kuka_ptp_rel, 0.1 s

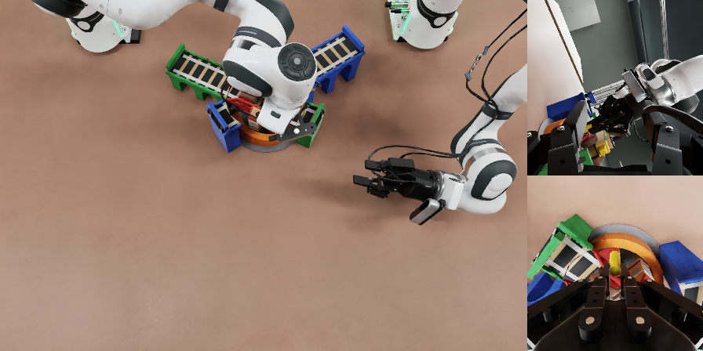R joints 25 50 42 -75 -24 106 49, 382 50 143, -19 -7 -98, 31 -95 0, 16. L joints 16 50 -19 -103 -78 86 75, 553 243 201, -14 -96 22, -25 25 93, 58. Camera 859 22 1059, -33 -1 -94, 0 100 -1

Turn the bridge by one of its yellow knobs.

R: PTP_REL {A1 -0.04, A2 0.07, A3 0.06, A4 0.05, A5 -0.07, A6 -0.03, A7 0.01}
R: GRIP(0.0)
L: GRIP(57.7)
